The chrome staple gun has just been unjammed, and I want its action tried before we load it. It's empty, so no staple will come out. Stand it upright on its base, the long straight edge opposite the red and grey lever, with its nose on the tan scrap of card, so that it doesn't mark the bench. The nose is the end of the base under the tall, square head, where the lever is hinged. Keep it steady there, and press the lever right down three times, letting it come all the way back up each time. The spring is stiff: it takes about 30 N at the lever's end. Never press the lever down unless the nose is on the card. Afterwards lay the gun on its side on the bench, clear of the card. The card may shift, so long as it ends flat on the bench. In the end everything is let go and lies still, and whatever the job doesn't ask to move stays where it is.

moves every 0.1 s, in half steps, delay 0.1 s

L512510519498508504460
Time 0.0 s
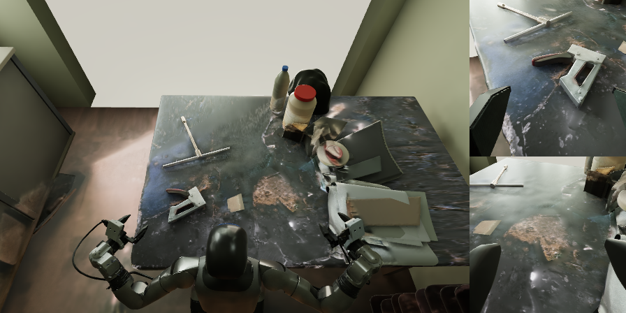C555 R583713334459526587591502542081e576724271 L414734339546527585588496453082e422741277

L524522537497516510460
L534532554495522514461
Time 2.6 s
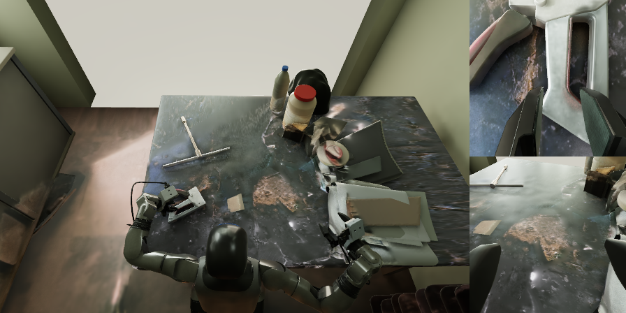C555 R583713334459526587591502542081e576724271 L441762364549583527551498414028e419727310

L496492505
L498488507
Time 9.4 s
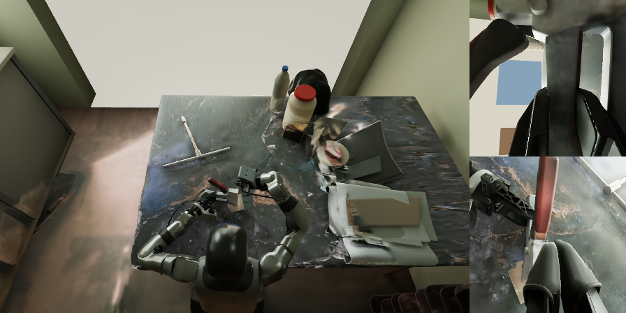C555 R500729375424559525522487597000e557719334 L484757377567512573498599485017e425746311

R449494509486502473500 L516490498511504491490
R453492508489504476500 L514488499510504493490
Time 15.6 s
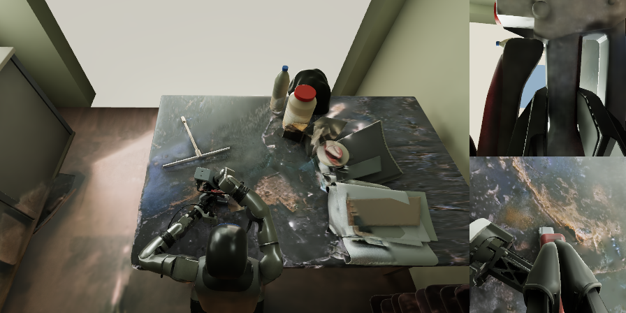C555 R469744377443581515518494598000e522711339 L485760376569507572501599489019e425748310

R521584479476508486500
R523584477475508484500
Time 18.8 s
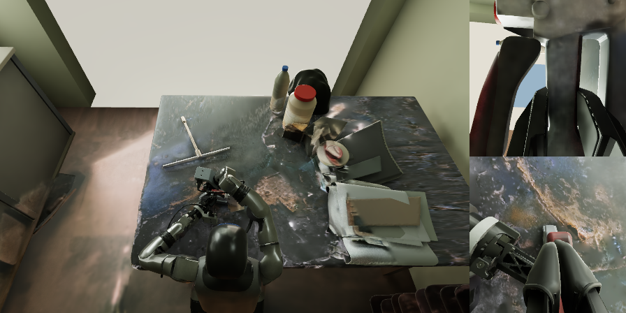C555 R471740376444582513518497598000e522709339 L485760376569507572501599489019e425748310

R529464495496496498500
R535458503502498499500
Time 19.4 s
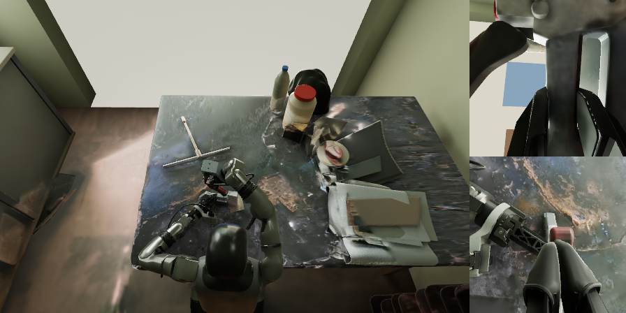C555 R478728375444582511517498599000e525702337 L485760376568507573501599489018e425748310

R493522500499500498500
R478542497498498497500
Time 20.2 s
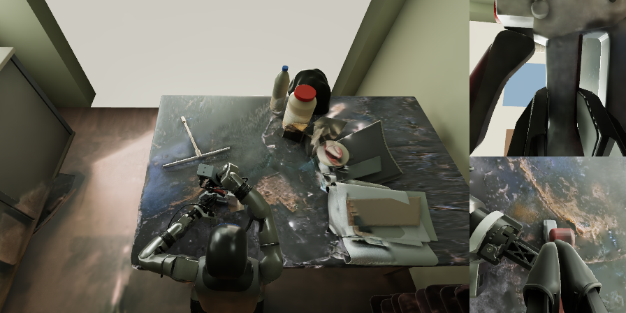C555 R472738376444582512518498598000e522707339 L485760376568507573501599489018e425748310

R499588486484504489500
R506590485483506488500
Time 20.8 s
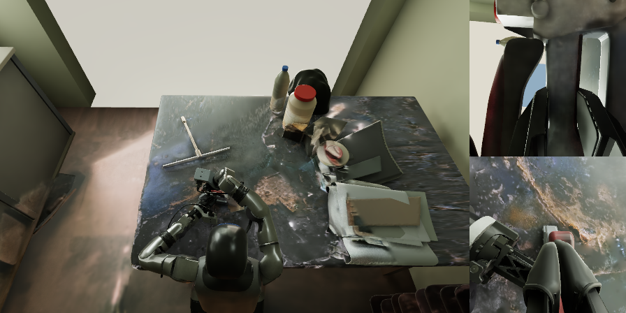C555 R469744376443581513517496598000e522712340 L485760376568507573501599489018e425748310

R521582481479510486500
R522580483478510484500
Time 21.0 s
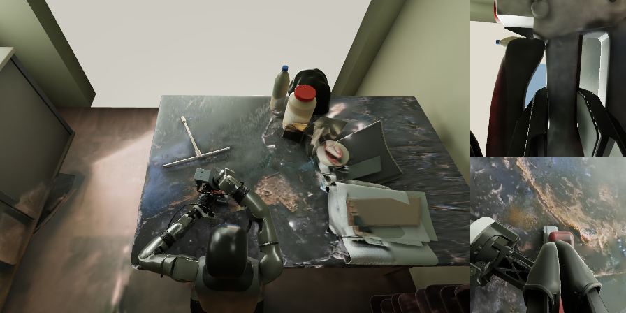C555 R469745376443581513517496598000e522712340 L485760376568507573501599489018e425748310

R519540483482504486500
R514502482485500491500
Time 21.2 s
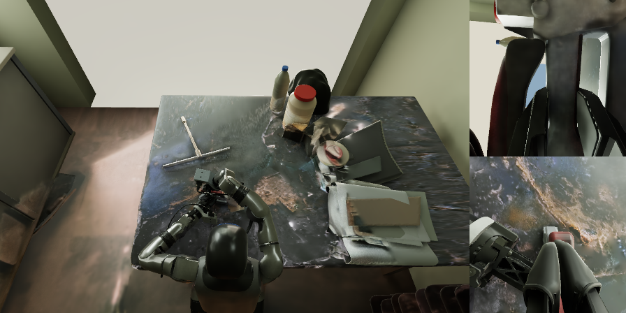C555 R469745376443581513517496598000e522712340 L485760376568507573501599489018e425748310

R519478485488498494500
R519468488490496497500
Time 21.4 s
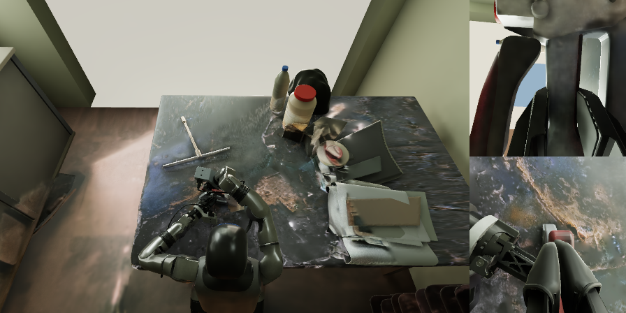C555 R471740376444582513518496598000e522709339 L485760376568507573501599489018e425748310

R529464495496498498500
R534456502500498500500
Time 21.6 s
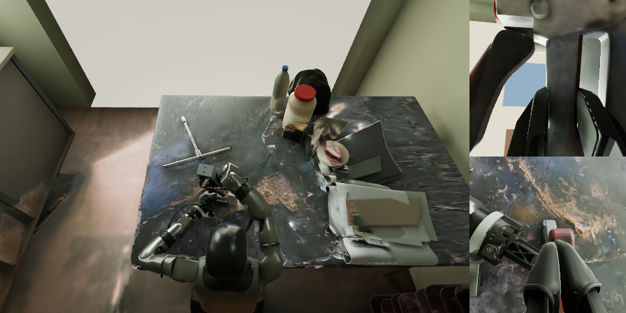C555 R473737375444582512519498598000e523707338 L485760376568507573501599489018e425748310

R538448496
R539442495501496502500
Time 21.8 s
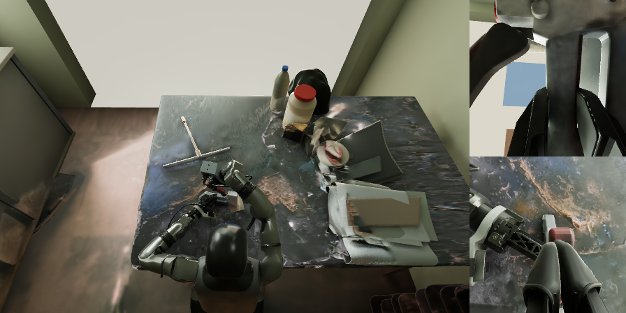C555 R477731375443582512519499598000e525703338 L484760376568507573501599489018e425748310

R554436491502498509525
R566434494504500515525
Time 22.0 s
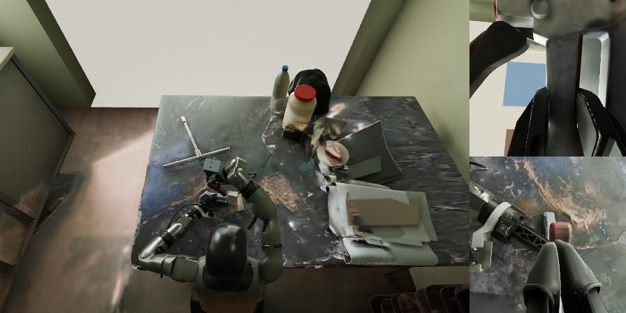C555 R481725375442581512518498598004e528701337 L484760376568507573501599489018e425748310

R563446487503498518540
R549458482501494517527
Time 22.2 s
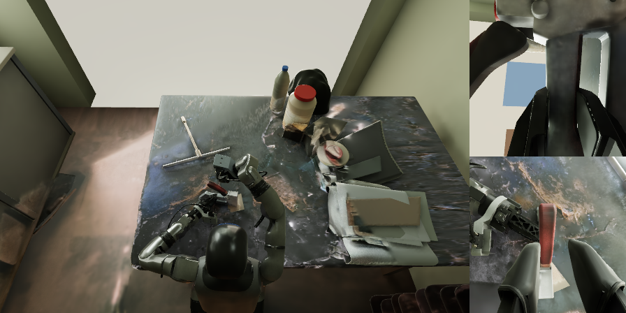C555 R488719376439578515520497598029e534699336 L484760376568507573501599489018e425748310

R526478485499494511513
R505494491499496506500
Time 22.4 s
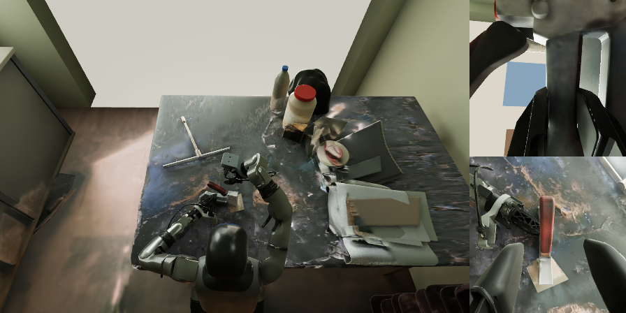C555 R493715374435575515520498598048e540698335 L484760376568507573501599489018e425748310

R494502492
R496500495
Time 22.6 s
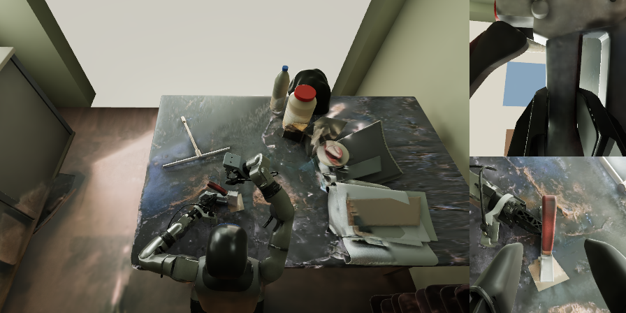C555 R494715374434574514519498598048e541698335 L484760376568507573501599489018e425748310

hold
hold
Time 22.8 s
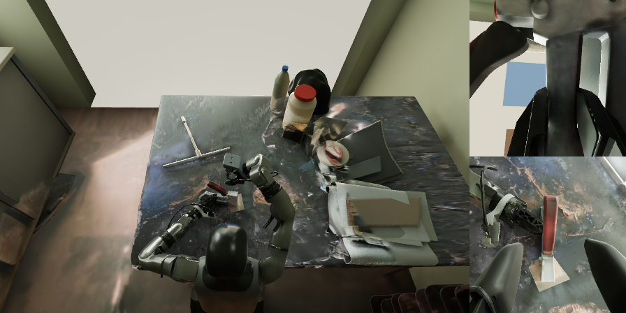C555 R493715373434574514519498598048e541698335 L484760376568507573501599489018e425748310

hold
L503480500506500498490
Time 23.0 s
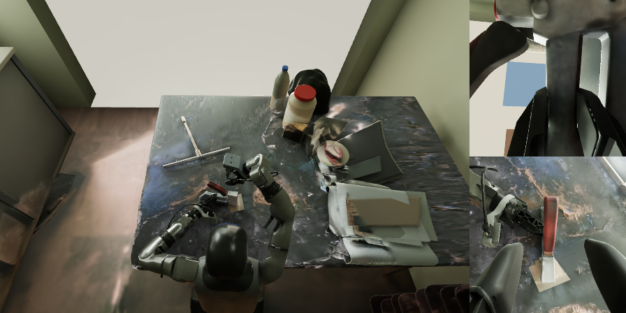C555 R493715373434574514519498598048e541698335 L484760376568507573501599489018e425748310

L507460502509502495490
L502450499502500496490
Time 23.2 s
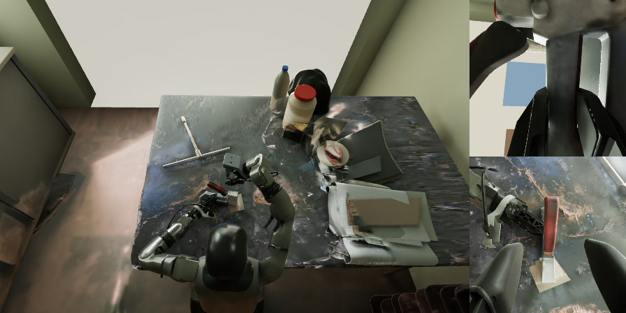C555 R493715373434573514518498598048e541699335 L484760376568508573501599488018e425748310

L495442496496500495490
L487438493486498495490
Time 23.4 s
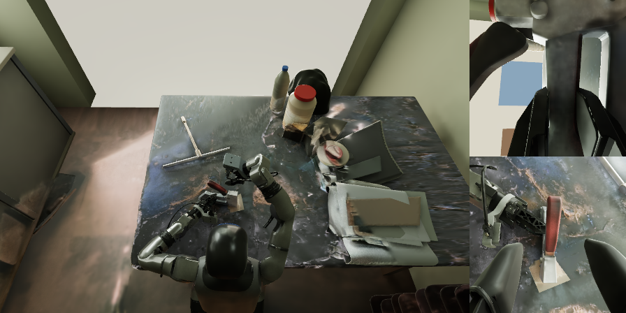C555 R493715373434573514518498598048e541699335 L484759376567512573499599484018e425747310

L481440492476496496490
L481444492472494494490
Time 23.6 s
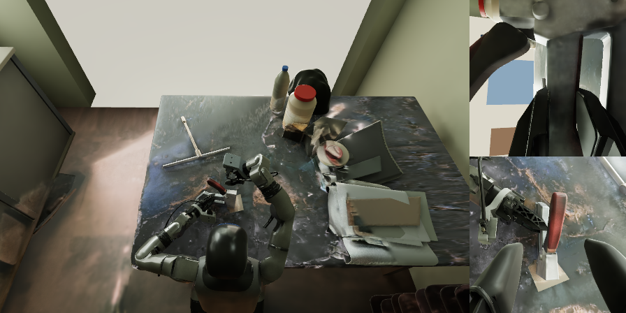C555 R493715373434573514518498598048e541699335 L482758375566521572497597475017e423743309

L484446492471494492490
L484454495468494492490
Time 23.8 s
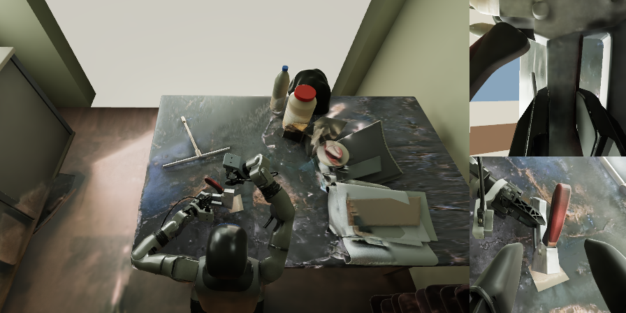C555 R493715373434573514518498598048e541699335 L479756373564531570497593462017e421740309

L485456497470494493490
L486458498471494492490
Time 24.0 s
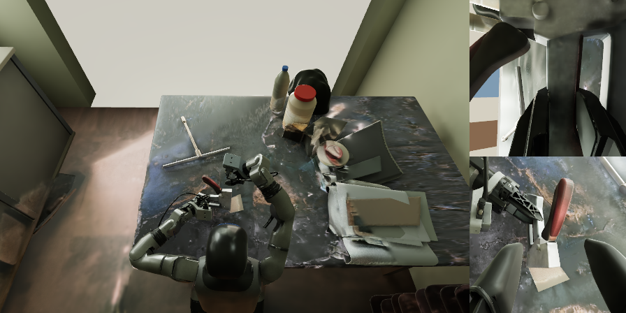C555 R493715373434573514518498598048e541699335 L477756372562541567498586449017e420737309

L487462500471492492490
L484468502470492493490
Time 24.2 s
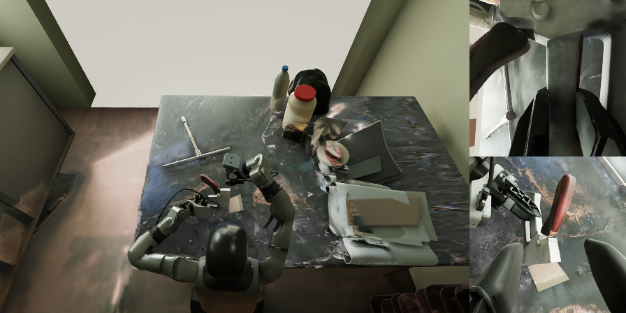C555 R493715373434573514518498598048e541699335 L475755370561550562499578438017e420734309

L482472506471490495490
L479480506469490496490
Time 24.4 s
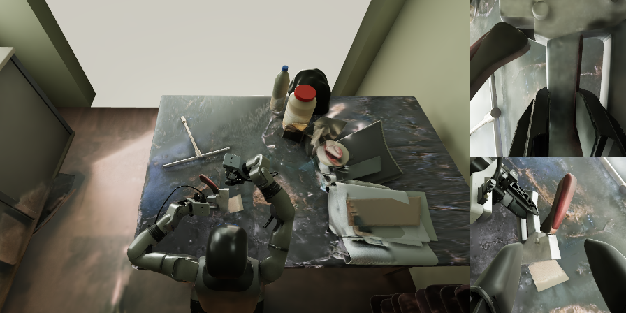C555 R493715373434573514518498598048e541699335 L474755369560558556500569428017e420733311

L481484505468490494490
L478492504466490496490
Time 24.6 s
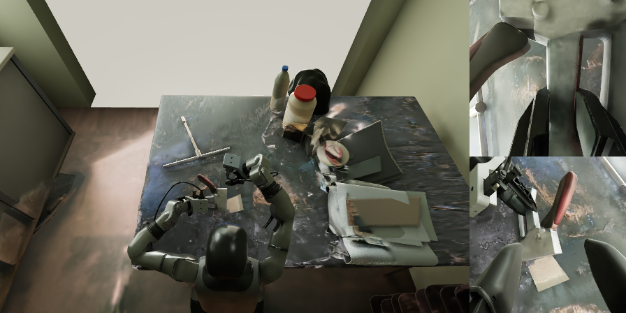C555 R493715373434573514518498598048e541699335 L472755368559564549502559420017e420731312

L478496507466488496490
L479500506466488496490e511502524
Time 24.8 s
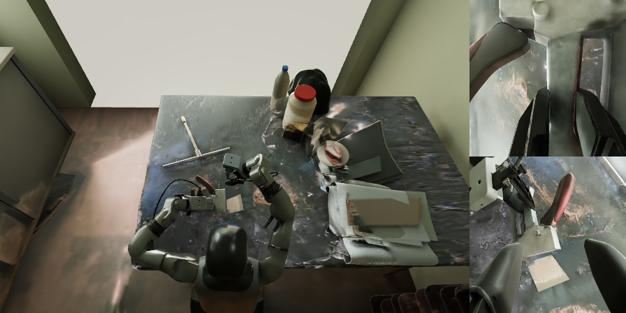C555 R493715373434573514518498598048e541699335 L470757367557571541504548412017e421731314

L479504506465488494490
L476506508466488496490
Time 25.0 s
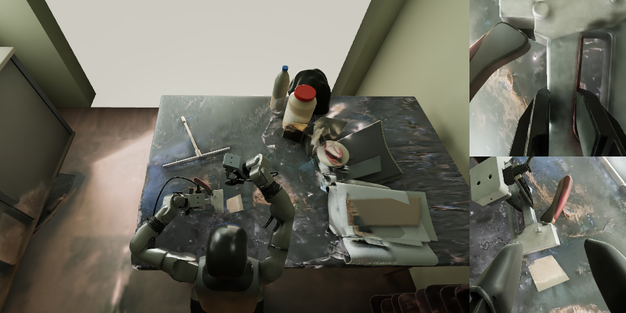C555 R493715373434573514518498598048e541699335 L469759366557576532507534406017e422731316

L473506511468488497490
L476508508472490496490
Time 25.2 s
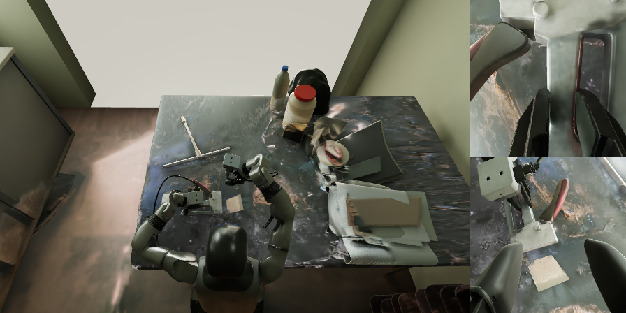C555 R493715373434573514518498598048e541699335 L467761365557579523510521403017e423732318

L478508507476492496490
L483502511485494497490
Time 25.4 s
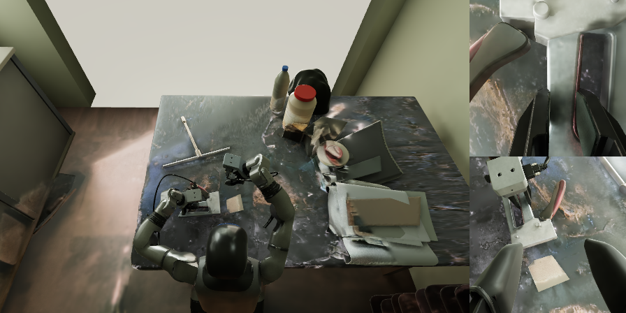C555 R493715373434573514518498598048e541699335 L464763365556581514513508401017e424732319

L488494514493494498490
L494494515
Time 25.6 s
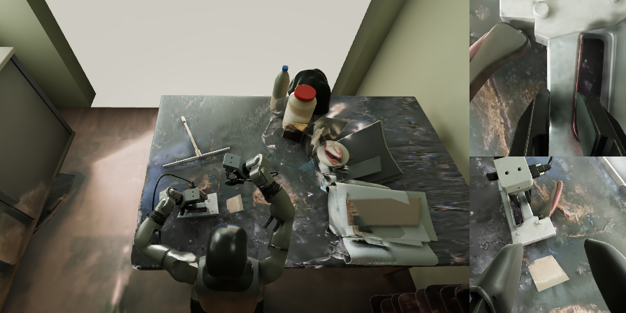C555 R493715373434573514518498598048e541699335 L463765364556582509516500401017e424732320

L499496516508500497490
L503496518510500497490
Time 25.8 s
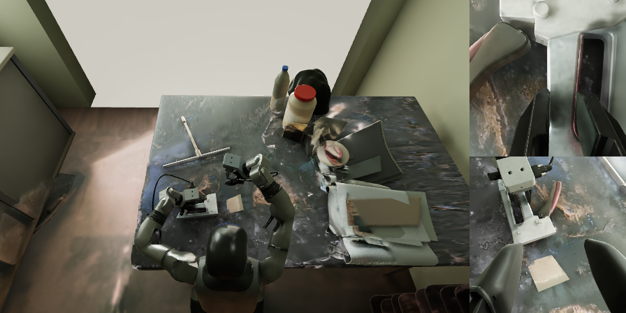C555 R493715373434573514518498598048e541699335 L462767364556583507516498401017e424732320

L503496518512500499490e498492501
L501494517512498499490e497488500
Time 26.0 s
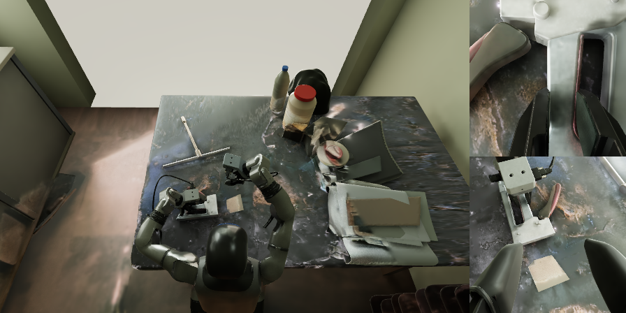C555 R493715373434573514518498598048e541699335 L462768364556582507516498401017e424733320

L500496510506498498490
L501494512506498498514
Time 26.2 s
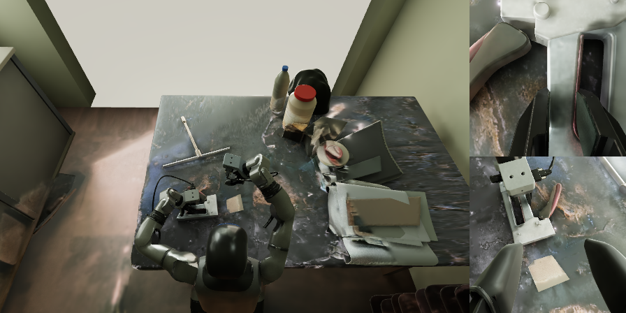C555 R493715373434573514518498598048e541699335 L462769364556583508515499401017e424732320

L501492512506498498512
L501490512507498500507
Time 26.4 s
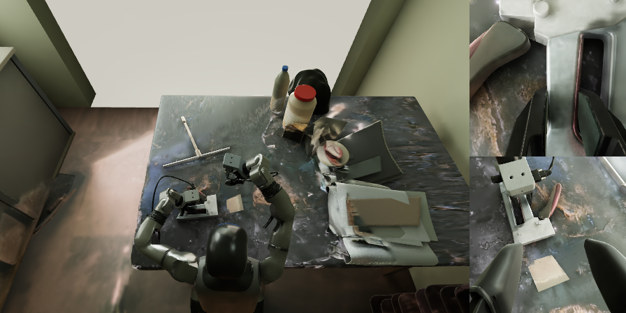C555 R493715373434573514518498598048e541699335 L462769364556583507515498401024e424732320

L503488513507498500500
L501488512507498500500
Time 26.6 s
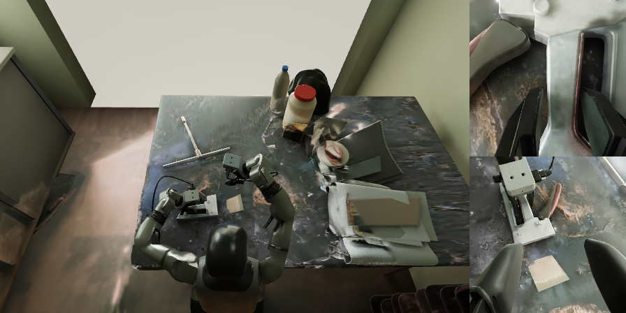C555 R493715373434573514518498598048e541699335 L462770364556583507516498401028e424732320

L503488513509498498500
L493478508506498498500
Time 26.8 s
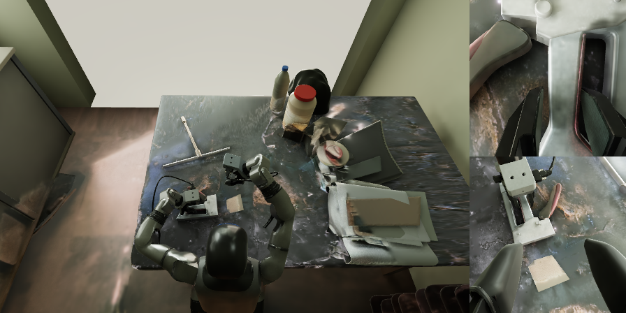C555 R493715373434573514518498598048e541699335 L462769365556583508516499401028e424732320

L485466504
L473454498
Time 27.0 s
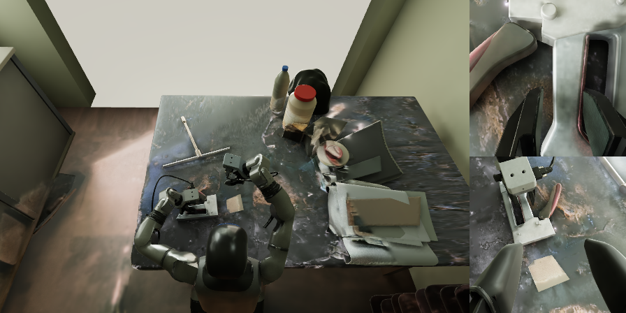C555 R493715373434573514518498598048e541699335 L461768365556582510517501401028e424731320

L465444497
L462442497502500499517
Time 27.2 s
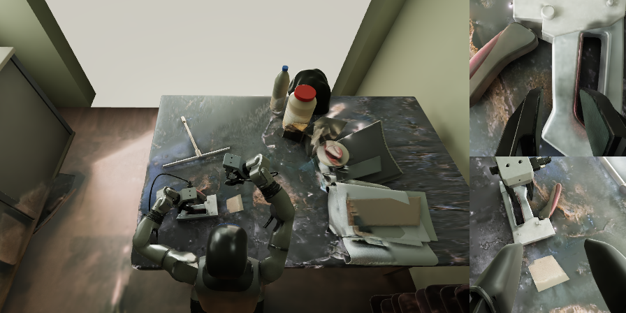C555 R493715373434573514518498598048e541699335 L459764365556582510516501401028e423729319

L465444497502500499517
L479464499502500499509
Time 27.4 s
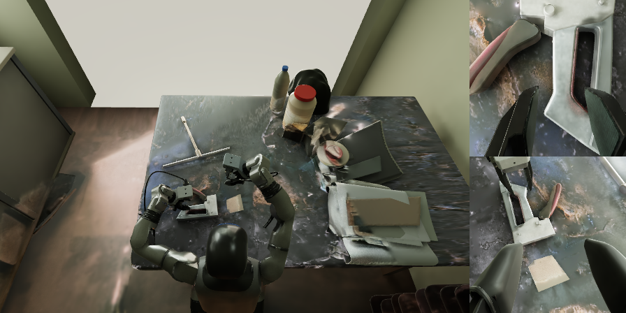C555 R493715373433573514518498598048e541699335 L455759364556582510516501401040e422727318

L490482500
L496494501
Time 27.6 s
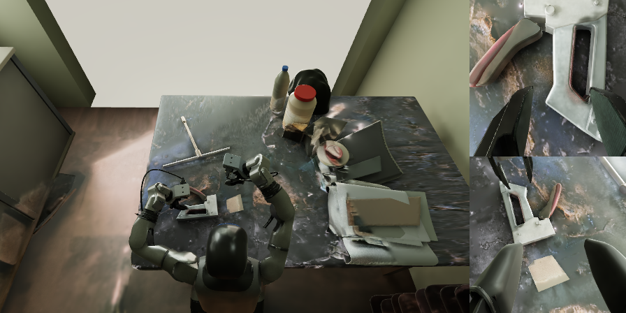C555 R493715373433573514518498598048e541699335 L454756364556582510516501401045e422725318

L497496502
L497496502
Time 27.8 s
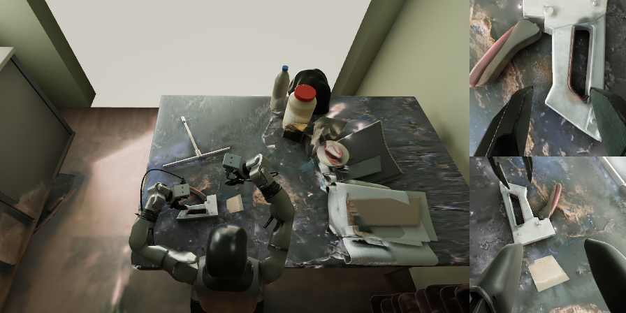C555 R493715373433573514518498598048e541699335 L454756364556582510516501401045e422725318

L497496502
hold
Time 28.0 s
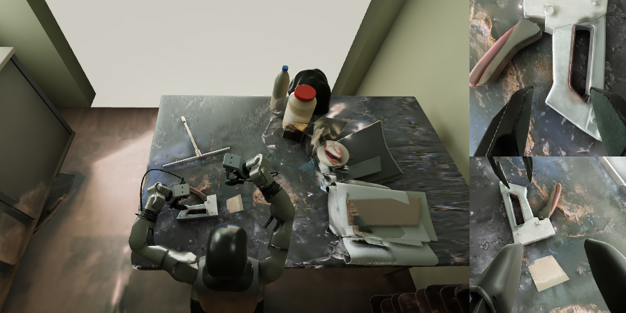C555 R493715373433573514518498598048e541699335 L454756364556582510516501401045e422725318

hold
hold
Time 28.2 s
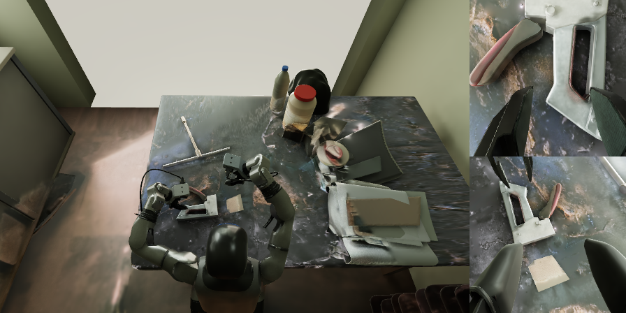C555 R493715373433573514518498598048e541699335 L454755364556582510516501401045e422725318

hold
hold
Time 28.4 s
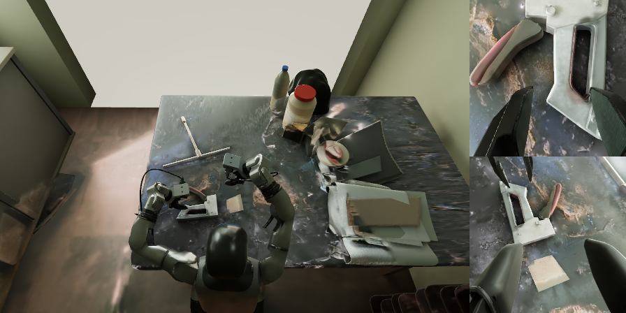C555 R493715373433573514518498598048e541699335 L453755364556582511516502401045e422725318

hold
hold
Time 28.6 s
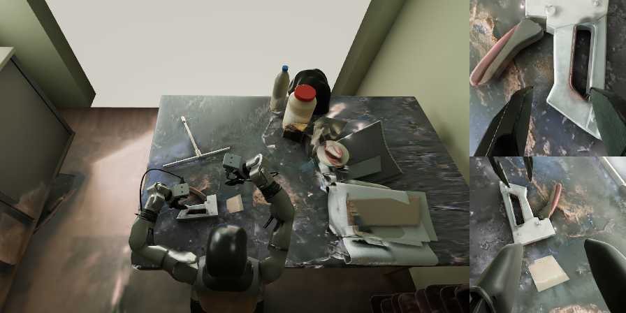C555 R493715373433573514518498598048e541699335 L453755364556582511516502401045e422725318

hold
hold
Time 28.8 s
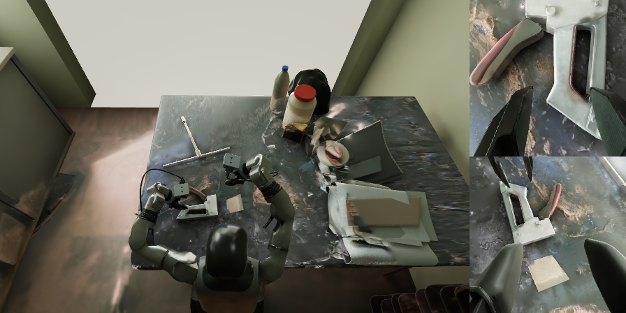C555 R493715373433573514518498598048e541699335 L453755364556582511516502401045e422725318

hold
hold
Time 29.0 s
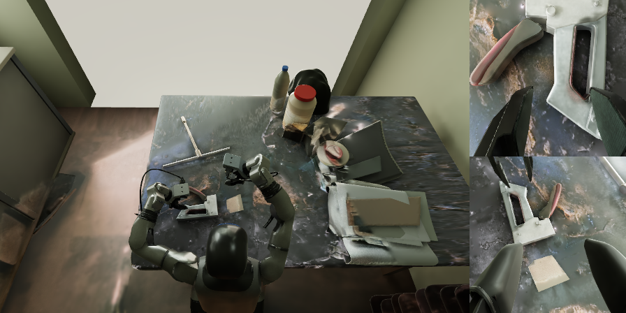C555 R493715373433573514518498598048e541699335 L453755364556582511516502401045e422725318

hold
hold
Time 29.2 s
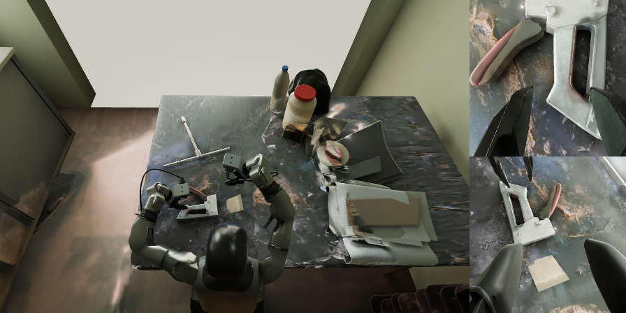C555 R493715373433573514518498598048e541699335 L453755364556582511516502401045e422725318

hold
hold
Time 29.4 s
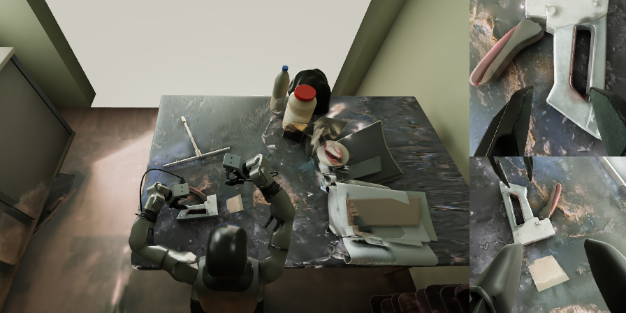C555 R493715373433573514518498598048e541699335 L453755364556582511516502401045e422725318

done
